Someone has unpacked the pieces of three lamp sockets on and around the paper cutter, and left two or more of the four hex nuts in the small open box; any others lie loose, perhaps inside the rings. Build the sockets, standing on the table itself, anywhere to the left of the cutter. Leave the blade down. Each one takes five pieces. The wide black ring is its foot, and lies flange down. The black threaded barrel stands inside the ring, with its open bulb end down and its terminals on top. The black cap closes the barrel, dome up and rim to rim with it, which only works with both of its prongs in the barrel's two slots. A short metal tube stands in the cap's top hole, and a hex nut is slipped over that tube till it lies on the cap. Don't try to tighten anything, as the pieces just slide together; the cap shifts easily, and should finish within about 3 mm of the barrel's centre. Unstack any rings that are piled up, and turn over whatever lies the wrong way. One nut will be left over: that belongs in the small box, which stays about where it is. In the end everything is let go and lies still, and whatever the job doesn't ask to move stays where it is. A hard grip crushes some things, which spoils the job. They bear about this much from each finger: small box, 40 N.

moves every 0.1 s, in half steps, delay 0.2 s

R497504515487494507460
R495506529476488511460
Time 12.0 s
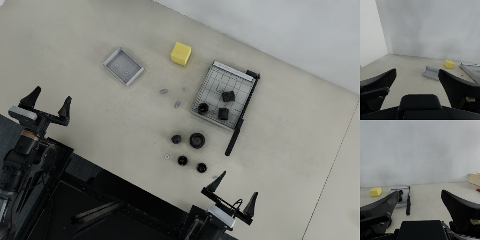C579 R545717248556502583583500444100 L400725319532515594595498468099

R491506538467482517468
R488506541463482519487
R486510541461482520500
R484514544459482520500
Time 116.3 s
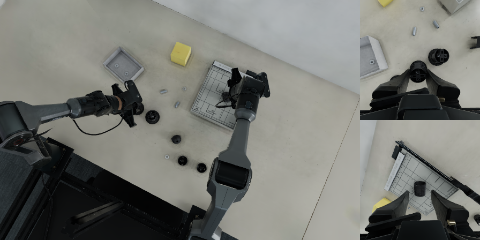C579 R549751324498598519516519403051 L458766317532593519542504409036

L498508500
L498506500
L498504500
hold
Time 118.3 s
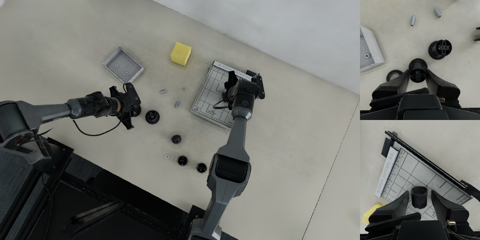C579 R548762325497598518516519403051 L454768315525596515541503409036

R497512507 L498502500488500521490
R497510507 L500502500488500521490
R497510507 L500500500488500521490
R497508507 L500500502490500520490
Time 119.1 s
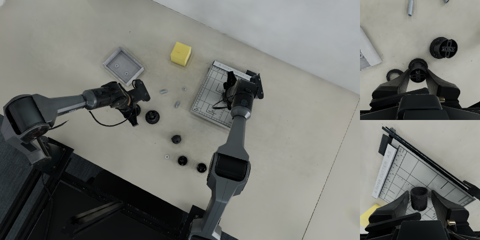C579 R547764326497598518516518403051 L455769316505600503541501409036

R502498502500500500472 L509498504
R500500500500500500485 L507498503
R500500498500500500488 L504498501
R500500498500500500488
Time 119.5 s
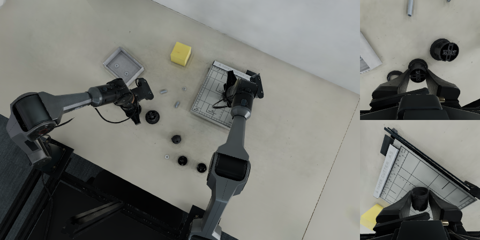C579 R547764326497598518516519403037 L457770317502600501541500409036

R500500498500500500488
hold
hold
hold
hold
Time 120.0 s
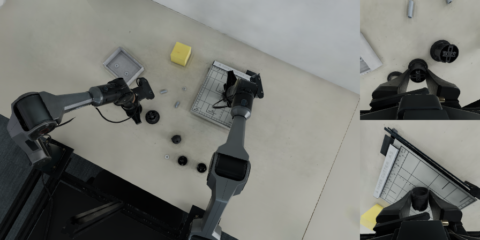C579 R547764326497598518516519403037 L457770317502600501541500409036

hold
hold
hold
R491484494496498503490 L500498500500500498519
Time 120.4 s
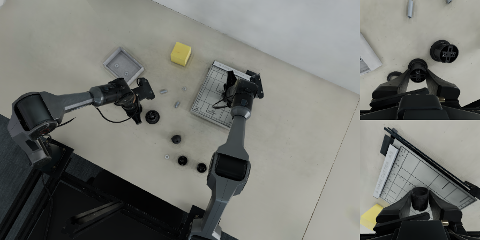C579 R547764326497598519516519403037 L457770317501600501541501409036

R481466487495496507490 L500498500500500498519
R456452494501488514490 L500498500500500498512
R436440506508480519490
R447452510509484515490
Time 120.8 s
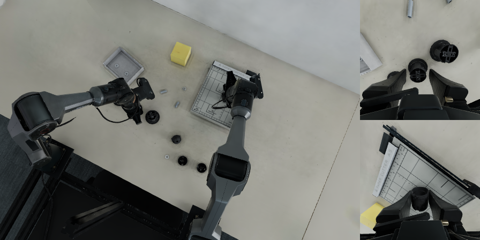C579 R545762325494598517517518403037 L457770317501600501541500409053

R439460510511482516490 L496490499498498500500
R426464508512480520490 L491482496498498502500
R428468506512480522490 L493478495
R421468501513480524490 L498462498
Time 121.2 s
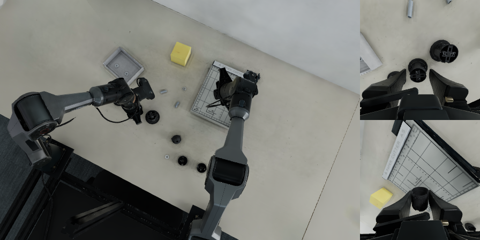C579 R535755327483596523525527407037 L457769316501600501541500409053

R416468498513480524490 L503448504
R414466496513480524490 L507436505501500496500
R412460499517482525490 L507454503
R414456500519482525490 L502476502
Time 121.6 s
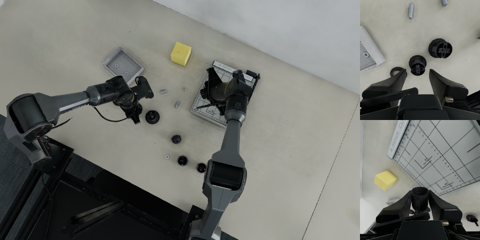C579 R522751326467591526530536412037 L457762316501600501541500409053

R423458501519484523490 L502490500
R445468502514488518490 L502494500
R456470502511492514490 L502494502
R462472501510494512490 L502494502
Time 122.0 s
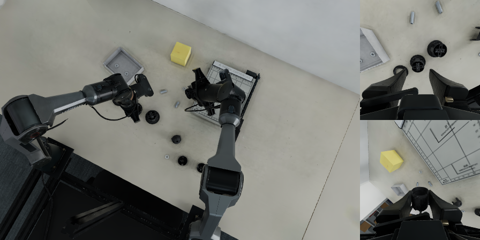C579 R509746326453583529532547418037 L457760316501600501541500409053

R461472499510494512490 L502496502
R465472501510494510490
R472476501510494508490
R478478500508496509490
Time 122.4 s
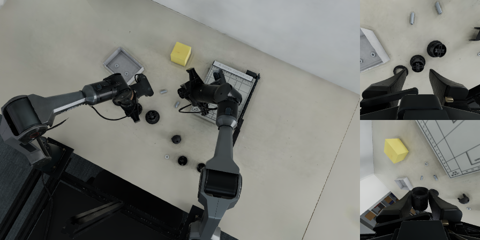C579 R503743326447579531532553421037 L457759316502600501541500409053

R480482502507496507490
R482482501507496507490
R480482502507496505490
R482482501505498505490
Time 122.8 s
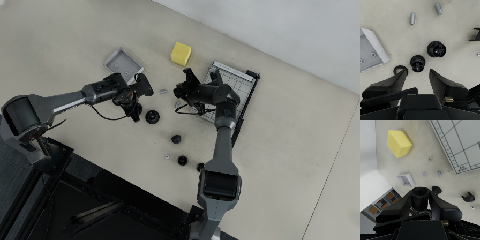C579 R500741325443575532531556424037 L457759317502600501541500409053

R488486502505498503490
R492488502
R496490501
R496490501
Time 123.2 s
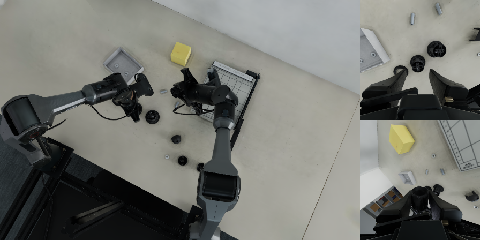C579 R498740325441574533531558425037 L457759317502600501541500409053

R496492503
R496492503
R498492502
R498494502
R498496502
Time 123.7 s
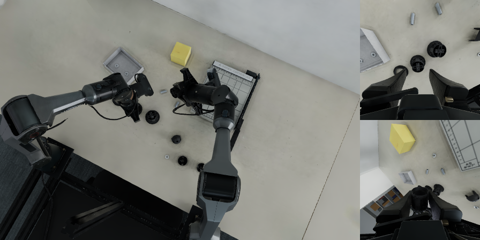C579 R498739325441574533531559425037 L457759317502600501541500409053

hold
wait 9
L528500486499496486500
L556502471499492472500
L557502471499490472500
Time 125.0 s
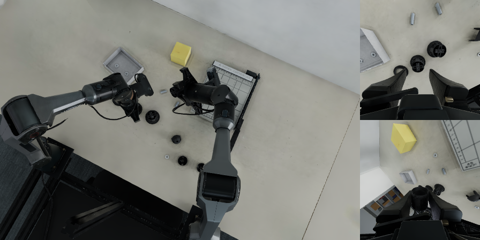C579 R498739326441573534531559426037 L457759316503600501541499409053

L567500467498488466500
L572498464497484462500
L554498473498486470500
L556492473498482468500
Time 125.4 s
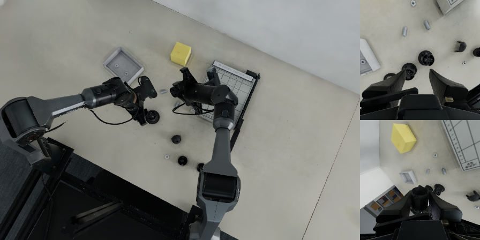C579 R498739326441573534531559426037 L468759312521598500546490412053

L560488472497480464500
L566482473496474458500
L567478477498472456500
L559474487498468458500
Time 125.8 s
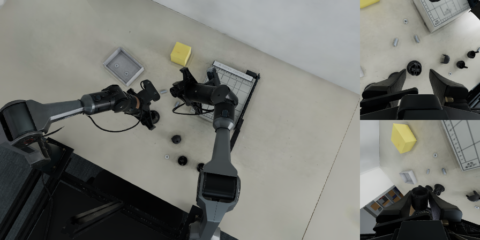C579 R498739326441573534531559426037 L477757308540592502552480417053

L551470492498466460500
L541468500499462462500
L533468504501462461500
L528466507501462461500
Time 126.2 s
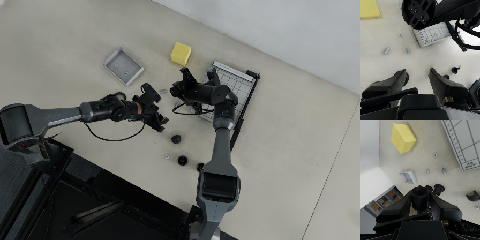C579 R498739326441573534531559426037 L486752306558581511560467427053

L524462508498464460500
L518458509498464460500
L514456508496466458500
L508454509498468460500
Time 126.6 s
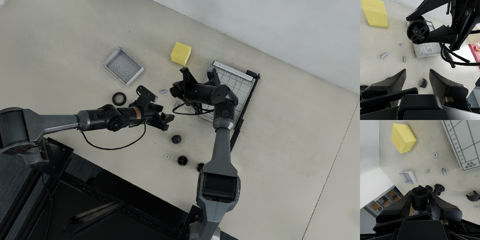C579 R498739326441573534531559426037 L491747307570568525566453442053

L502452510498468460500
L491454516501466461500
L480456524501464463500
L475462529502464467500
